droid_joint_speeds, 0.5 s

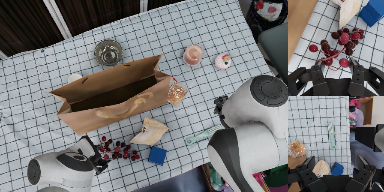R joints 0 -41 -1 -155 -1 111 45, 318 -256 301, -4 -1 -100, -100 1 4, 85. L joints -22 3 12 -158 -75 151 82, 359 145 61, 7 -48 -87, -93 -36 12, 49. Camera 252 10 1096, 27 -7 -96, -27 -96 0

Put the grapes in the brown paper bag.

[0.00, 0.00, 0.00, 0.00, 0.00, 0.00, 0.00, 0.00, 0.02, -0.17, 0.01, -0.08, 0.14, 0.03, -0.20, 0.89]
